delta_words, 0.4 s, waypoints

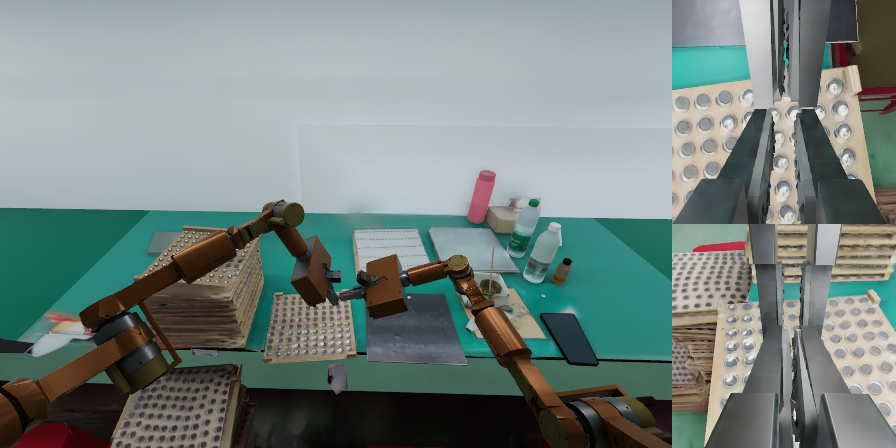R 24 587 582, -90 42 7, 7 0 100, 0. L -3 600 585, 46 88 -4, -7 0 -100, 6. Base. Camera 742, 0 54 84, 100 0 0

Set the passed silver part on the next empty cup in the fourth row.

R left 6 away 1 close 1 L right 0 close 1 B500500500
